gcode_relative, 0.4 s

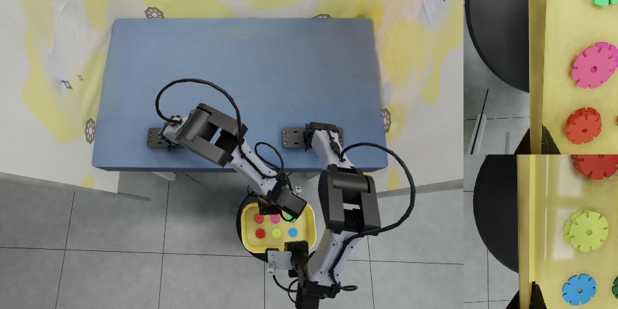R -366 -150 -57, 18 17 -97, 98 5 19, 3. L -217 -80 -58, -16 -1 -99, -99 -5 16, 3. Camera -252 3 852, 22 4 -97, 1 -100 -4

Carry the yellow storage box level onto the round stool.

T1 G91 G1 X-0.8 Y-1.6 Z-45.6 A0.1 B0.2 C0.1 S0.0
T2 G91 G1 X-1.3 Y-1.3 Z-45.7 A-0.2 B0.0 C-0.2 S0.0
